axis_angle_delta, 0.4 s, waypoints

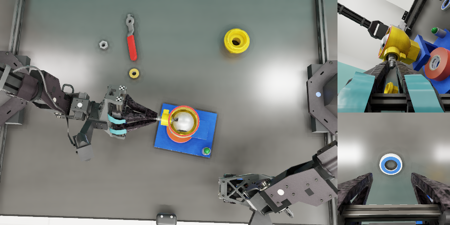R -238 -193 52, 1 -1 -100, 3 100 -1, 61. L -86 38 135, -12 -99 -1, -42 6 -90, 11. Camera -194 5 811, 18 -1 -98, 3 -100 1

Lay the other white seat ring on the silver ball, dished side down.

right position: 0.1 -0.1 -1.4; rotation: -0.71 -0.22 0.66 0.1; gripper: 6.2
left position: 0.0 0.0 0.0; rotation: -1.00 0.03 0.04 0.1; gripper: 0.0
